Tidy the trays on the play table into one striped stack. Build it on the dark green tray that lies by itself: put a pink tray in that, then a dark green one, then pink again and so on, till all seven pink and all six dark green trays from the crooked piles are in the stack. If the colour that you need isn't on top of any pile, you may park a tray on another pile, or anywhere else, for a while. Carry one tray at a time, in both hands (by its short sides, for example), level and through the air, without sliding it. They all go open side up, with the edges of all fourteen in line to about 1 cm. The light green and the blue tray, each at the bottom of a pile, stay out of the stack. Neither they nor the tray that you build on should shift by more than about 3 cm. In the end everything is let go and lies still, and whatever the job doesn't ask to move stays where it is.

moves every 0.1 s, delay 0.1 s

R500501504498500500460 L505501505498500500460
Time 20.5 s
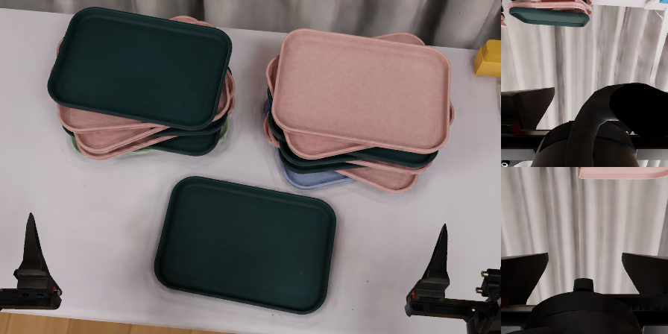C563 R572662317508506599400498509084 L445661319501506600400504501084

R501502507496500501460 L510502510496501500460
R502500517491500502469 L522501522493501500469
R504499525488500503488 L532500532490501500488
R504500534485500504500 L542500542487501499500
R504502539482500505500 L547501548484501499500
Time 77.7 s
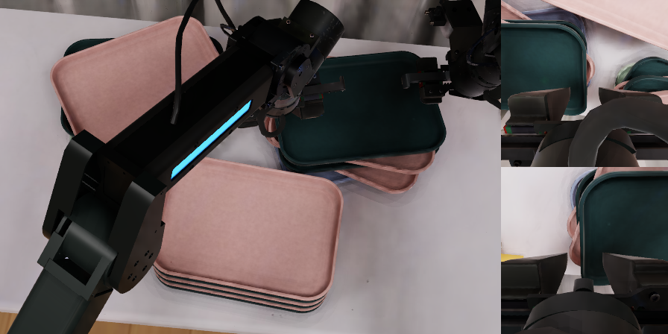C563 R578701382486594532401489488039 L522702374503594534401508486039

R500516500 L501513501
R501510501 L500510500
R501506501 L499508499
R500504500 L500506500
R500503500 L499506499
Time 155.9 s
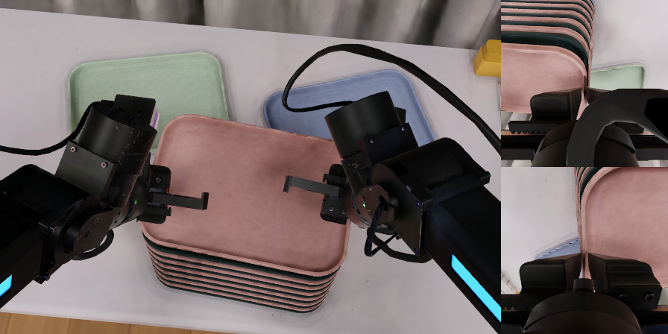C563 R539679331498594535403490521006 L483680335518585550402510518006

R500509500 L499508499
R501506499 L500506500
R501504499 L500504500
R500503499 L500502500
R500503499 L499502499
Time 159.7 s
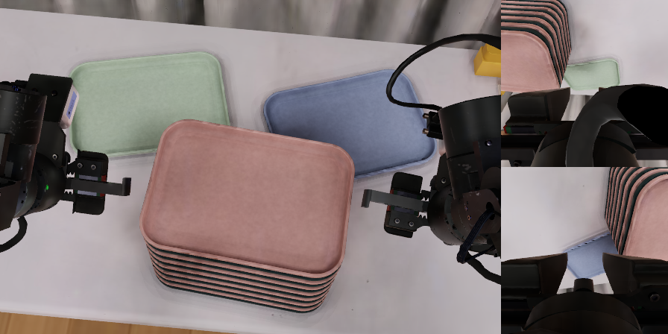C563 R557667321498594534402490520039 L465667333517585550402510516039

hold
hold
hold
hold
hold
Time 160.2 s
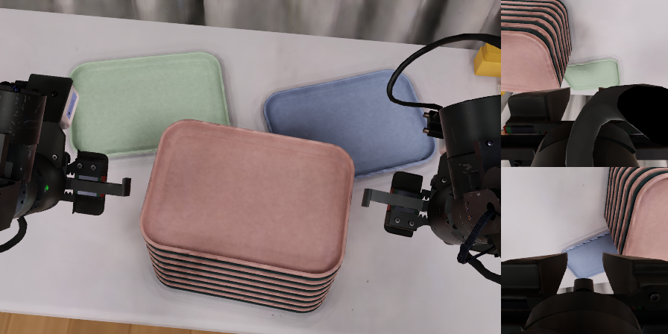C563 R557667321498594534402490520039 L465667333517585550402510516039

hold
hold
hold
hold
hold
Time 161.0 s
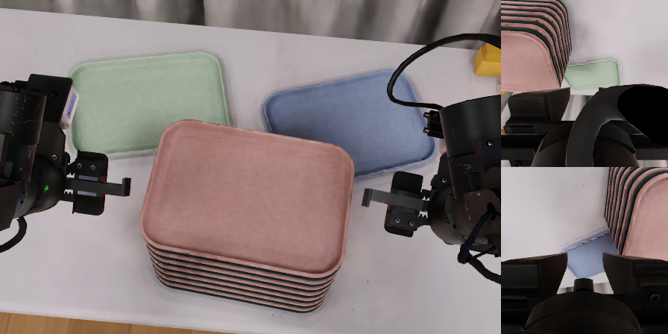C563 R557667321498594534402490520039 L465667333517585550402510516039

done
